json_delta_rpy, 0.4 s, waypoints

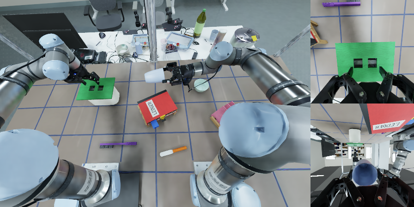R 578 -54 324, -12 99 -6, -99 -13 -2, 79. L 616 417 222, 0 0 -100, 0 100 0, 88. Camera 181 -34 810, 42 3 -91, -2 -100 -5

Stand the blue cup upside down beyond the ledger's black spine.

{"right": {"position": {"x": 11.4, "y": 15.9, "z": 8.5}, "rotation": {"roll": 2.8, "pitch": 1.5, "yaw": -7.1}, "grip": 0.45}, "left": {"position": {"x": 0.2, "y": 0.1, "z": 0.2}}}
